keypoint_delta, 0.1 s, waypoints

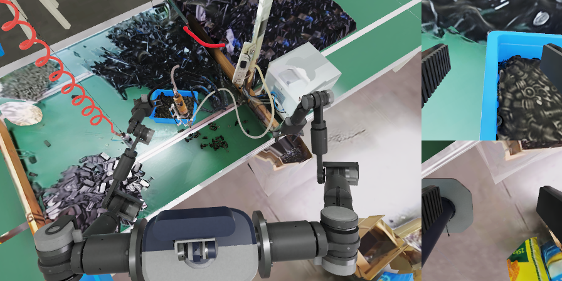R 343 1175 453, -1 100 -6, 100 1 6, 75. L -316 1169 695, 4 61 79, 100 -5 -2, 74. Camera 1282, -1 93 36, 100 1 0

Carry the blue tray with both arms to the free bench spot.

R502501500501500500501499500 L498500503500499500500497501
